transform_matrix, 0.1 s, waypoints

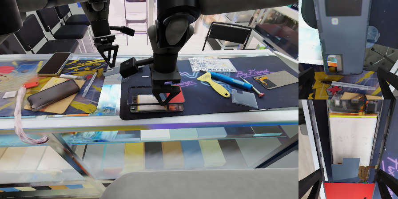R 374 19 55, -1 1 -100, 100 5 -1, 75. L 544 199 54, -27 -11 -96, -88 -37 29, 89. Base. Camera 65 62 356, 68 -1 -73, -2 -100 0
right matrix: -0.046 0.999 -0.009 0.374 0.999 0.046 0.011 0.019 0.012 -0.009 -1.000 0.055; gripper: 0.075
left matrix: 0.384 -0.883 -0.270 0.544 -0.923 -0.368 -0.109 0.199 -0.003 0.291 -0.957 0.054; gripper: 0.089
base: 0.000 0.000 0.000

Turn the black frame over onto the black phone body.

right matrix: -0.037 0.999 0.006 0.377 0.999 0.037 0.005 0.016 0.005 0.006 -1.000 0.046; gripper: 0.069
left matrix: 0.384 -0.883 -0.270 0.546 -0.923 -0.368 -0.109 0.199 -0.003 0.291 -0.957 0.058
